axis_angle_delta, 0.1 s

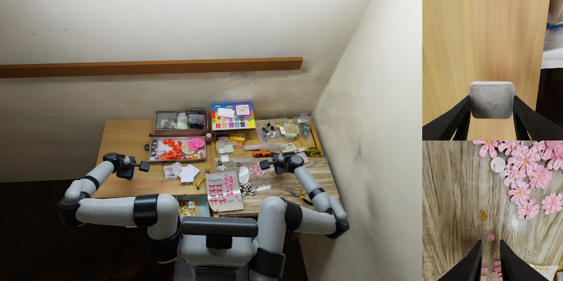R 444 -313 26, 1 0 -100, 98 18 1, 18. L 361 420 73, -1 0 -100, -100 -2 1, 41. Camera -156 19 1202, 55 1 -84, 5 -100 1

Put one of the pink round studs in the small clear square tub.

right position: 0.0 -0.1 -0.4; rotation: 0.35 0.80 0.48 0.6; gripper: 1.9
left position: 0.0 0.0 0.0; gripper: 3.5
